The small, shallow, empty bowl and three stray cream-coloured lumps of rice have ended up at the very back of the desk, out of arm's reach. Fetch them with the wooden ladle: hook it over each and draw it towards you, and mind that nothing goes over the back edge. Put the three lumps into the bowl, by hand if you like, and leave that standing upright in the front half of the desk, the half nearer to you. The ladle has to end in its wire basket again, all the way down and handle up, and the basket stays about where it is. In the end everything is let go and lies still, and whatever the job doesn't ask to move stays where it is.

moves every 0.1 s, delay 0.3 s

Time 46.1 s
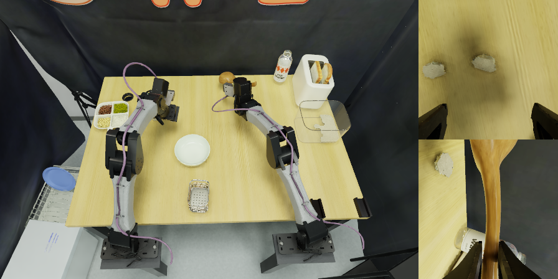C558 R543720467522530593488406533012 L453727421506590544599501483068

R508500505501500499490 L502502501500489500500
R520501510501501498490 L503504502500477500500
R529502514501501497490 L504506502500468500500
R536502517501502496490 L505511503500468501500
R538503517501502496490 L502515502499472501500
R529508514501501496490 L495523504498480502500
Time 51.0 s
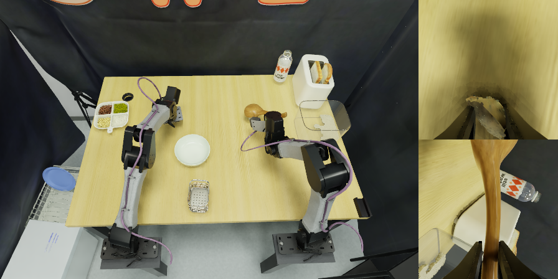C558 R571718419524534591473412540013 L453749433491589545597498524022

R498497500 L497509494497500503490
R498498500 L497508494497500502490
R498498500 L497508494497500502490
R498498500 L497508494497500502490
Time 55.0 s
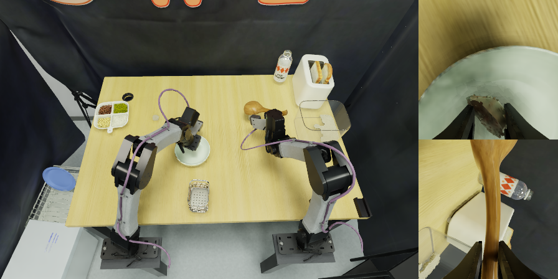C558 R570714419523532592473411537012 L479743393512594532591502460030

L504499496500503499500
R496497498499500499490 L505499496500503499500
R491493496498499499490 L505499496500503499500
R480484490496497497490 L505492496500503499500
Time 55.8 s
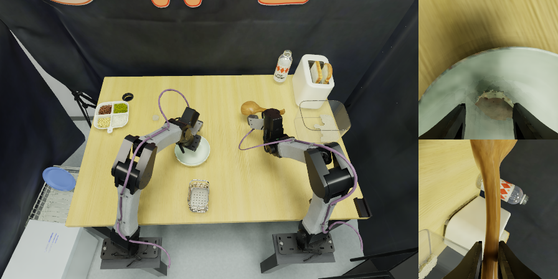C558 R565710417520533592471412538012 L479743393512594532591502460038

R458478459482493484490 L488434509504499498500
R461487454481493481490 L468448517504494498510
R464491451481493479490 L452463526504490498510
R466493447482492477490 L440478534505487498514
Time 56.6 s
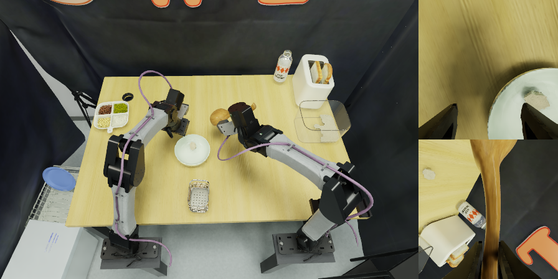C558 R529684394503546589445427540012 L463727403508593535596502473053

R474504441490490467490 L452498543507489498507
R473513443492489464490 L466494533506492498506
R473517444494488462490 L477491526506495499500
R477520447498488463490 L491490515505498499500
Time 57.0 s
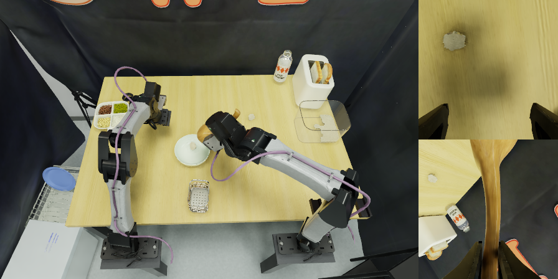C558 R514671373495551586427440532012 L442729416501592539600502491068

R480519451501488464490 L501491508504501499500
R485522456503489466490 L503491505503501499500
R485523460506489468490 L503491505503501499500
R488523466507491470490 L503491505503501499500
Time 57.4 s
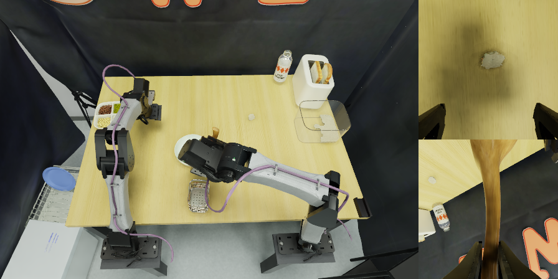C558 R500670353492555583409461517012 L432729422499591542600502498071

R489521471507492473490 L503491505503501499500
R494517483507495478490 L503491505503501499500
R499515491507497481490 L503492504503501499500
R504512499506499484490 L503494503
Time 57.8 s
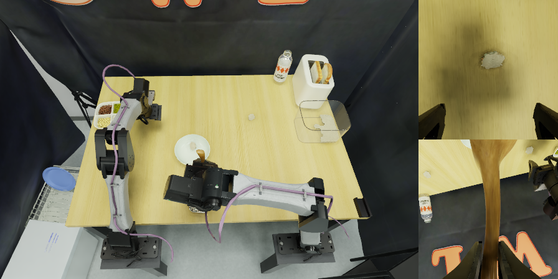C558 R493674336490554584402481500012 L432729422499591542600502498072

R505511503505501486490 L503495502
R504512504505501487490 L502496501
R503512505505501488490 L502496501
R503513504504501488490 L502496501
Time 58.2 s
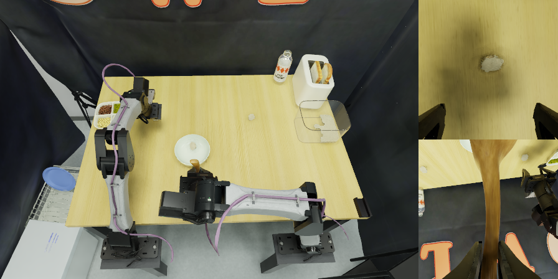C558 R491675332489552585401488495013 L432728423499590543600502498072

R503513504504501488490 L502496501
R503513504504501488490 L502496501
R503513504504501488490 L502496501
R503513504504501488490 L502496501
R503513504504501488490 L502496501
R503512504503501490490 L502496501
R503507502503500493490 L502496501
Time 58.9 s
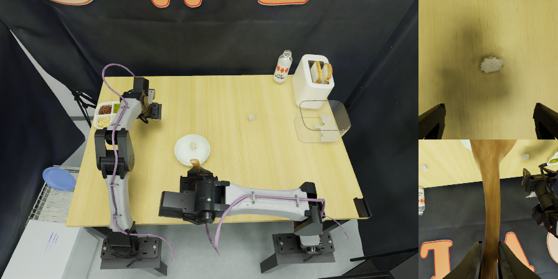C558 R491675332490551585401489495013 L432728423499590543600502498072

R503501502502500496490 L502496501
R503500501 L501496500
R503501501 L501497500
R503501501 L501497500
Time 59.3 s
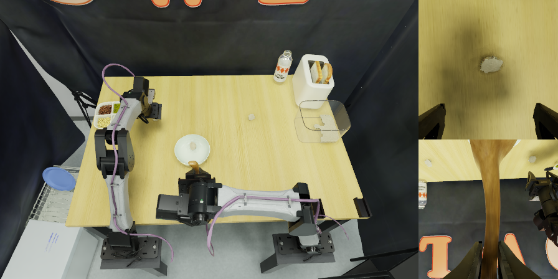C558 R491678332494550587400496495013 L433728423499590544600502498072

R502501501 L501497500
R502502501 L501497499
R502501501 L501497499
R502502501 L501497499
R502502500 L501497499
R502502500 L501497499
R502501501 L501497499
R502502501 L501497499
R502502501 L501497499
R502505500500500497490 L501503502
R501509501501501496490 L501509504
R500518501501501493490 L501522509
R499528501502502490490 L501535513
R499535500502503487490 L501548515
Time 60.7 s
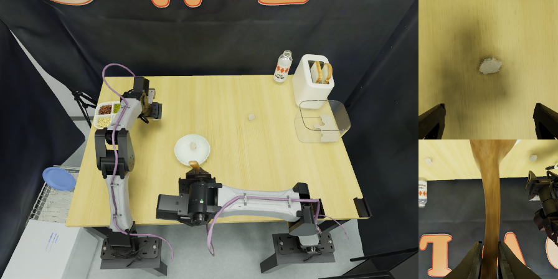C558 R491678333494549587400497495013 L433728424500590544600501498072

R500539500502503486490 L501555515497500500500
R500537500502503486490 L501546515
R502534501502503487490 L501534516
R501531501502503488490 L501525516
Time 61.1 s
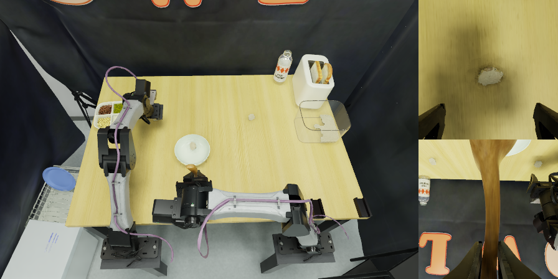C558 R489685333500548588400505497013 L433735427500589545600501498072

R500528501502502489490 L501523513
R498525500502501490490 L500523508
R497522500501501491490 L500523503
R496519500501500491490 L500519502
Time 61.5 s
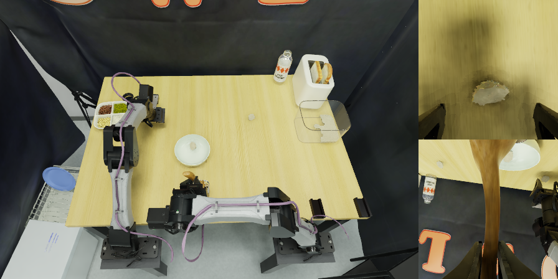C558 R488696333508546588401517500013 L433745431500589545600501498072

R497518500501500491490 L500516501
R498516500501500491490 L500515499
R499513500501500491490 L500516499
R500509500501500493490 L500516498497500501460
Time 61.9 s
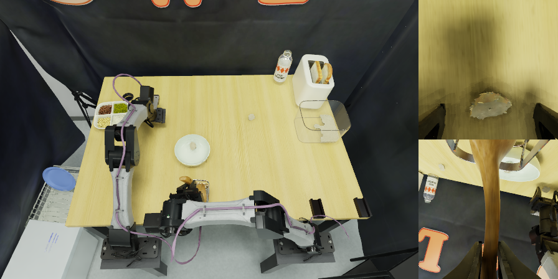C558 R486704333512545589403524501013 L433747432500589546600501498072

R503506500500500493490 L500516498497500501460
R504502500500500494490 L499515498497500500460
R504501500500500495490 L499515498497500500468
R505501500500500495490 L499515498497500500476
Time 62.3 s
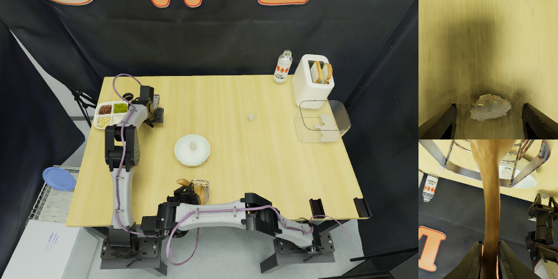C558 R484709333513544589404528501013 L433747433500589546600501498043

R505502500500500495490 L499515498497500501478
R505502500500500495490 L499515498497500501478
R505502500500500495490 L498515497497500501478
R505502500500500495490 L498515496497500501490
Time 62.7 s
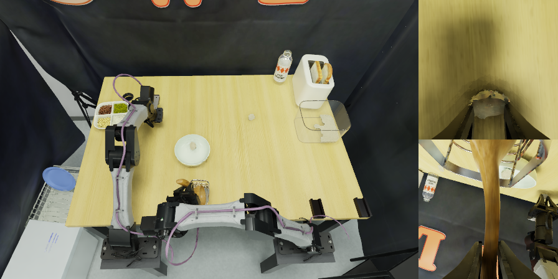C558 R483709333514544589404528501013 L434747433500588547600501497024

R505502500500500495490 L498515496497500501490
R505501500500500496490 L499515496497500501490
R504501500500500496490 L499515496497500501490
R504500500 L499515496497500501490
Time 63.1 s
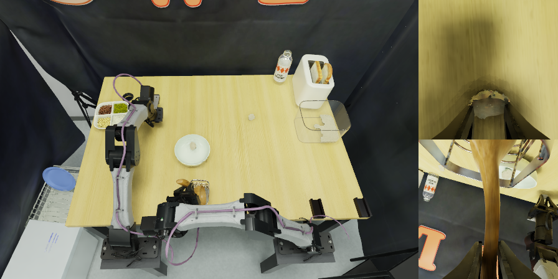C558 R484709333514544589404529501013 L434747433500588547600501497024

R503500500 L498515496497500501490
R503500500 L499515495497500501490
R503499500 L498515495497500501490
R504499500 L498514494496500501490
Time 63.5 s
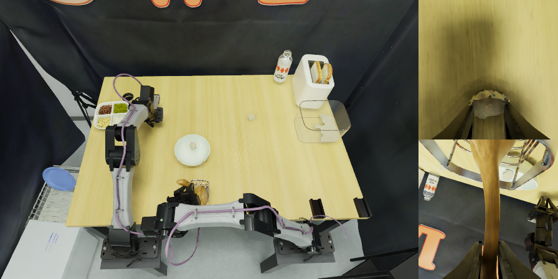C558 R484709333515543589405530501013 L434747433500588547600501497024

R504498500 L498514494496500501490
R504498500 L498515494496500501490
R504498500 L498515494496500501490
R504498500 L498514494496500501490
R504498500 L498514494496500501490
R504498500 L498515494496500501490
R504498500 L499514494496500501490
R504499500 L498514494496500501490
R504499500 L498514494496500501490
R504499500 L498514494496500501490
R504499500 L498514494496500501490
R504499500 L498515494496500501490
R504499500 L498514494496500501490
R504499500 L498514494496500501490
R504499500 L498514493496500501490
R504499500 L498514493496500501490
R504499500500500498540 L498507492496500501490
R503498500500500498540 L498501492496500501490
R503498500500500498540 L498483490496500501490
R502498499500500499517 L498464488496500501490
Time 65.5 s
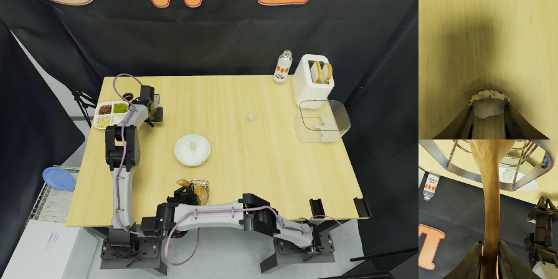C558 R484709333515543589405531501018 L434747434500588548600501497024

R502498499500500499510 L501448484497501501490
R502498499 L505431482499502501490
R501496495499499499500 L517429471501505501490
R500495491499498500500 L529429463503509500490
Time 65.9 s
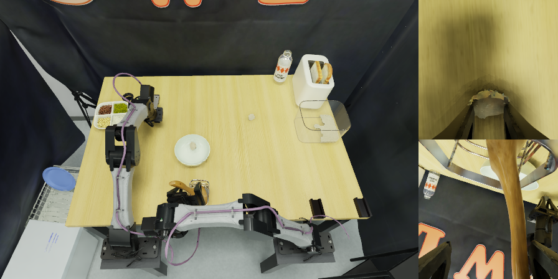C558 R484709333515542589405532501066 L433747432500590543600501497023

R498489479498495502500 L541444449502512501490
R496484470498492503500 L547461440500515501490
R495477462497490506500 L548474437499515501490
R495470460497490509500 L547477440500515500490
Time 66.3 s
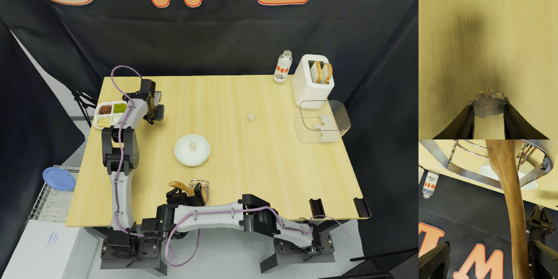C558 R484709331514542590405532500066 L439733423502591541600501492023

R506470468496492509500 L546474443502515500490
R518475476496495507500 L547470445503515499490
R537482489495501506500 L544474449503514499490
R548486497494505508500 L539481453502512498494
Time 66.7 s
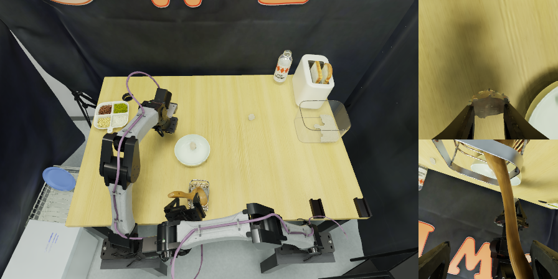C558 R482705320503542591405530489067 L457730403506594533597502475023

R556491511491514513500 L525499465502507499500
R557494521489520518500 L515512476502504498500
R552499536486530526500 L506522490503500498500
R550504547485537532500 L502524500505498497500
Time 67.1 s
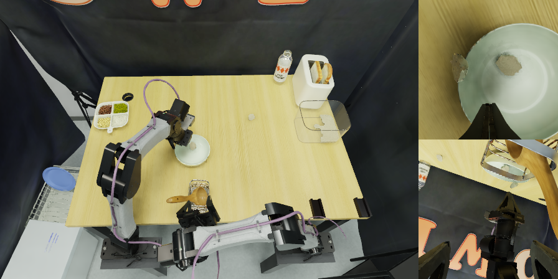C558 R495700317501543590406531487067 L473727386512595530591502459000

R544508552485541538500 L502520507506498497500
R538512552487542542500 L503520508505498497500
R529513552491541548500 L502515507504498498500
R521514553495541551500 L501510505503498498500
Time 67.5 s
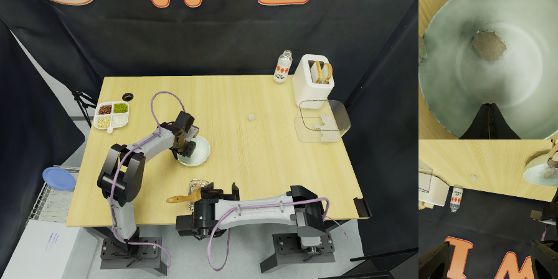C558 R515698331522552583403518514067 L475737381512595528590502456000

R515514555499540552500 L500503503503498498500
R510513559503539553500 L500499502503498498500
R503515562507538553500 L499498501502498499540
R497515565511538553500 L499497500501498499540
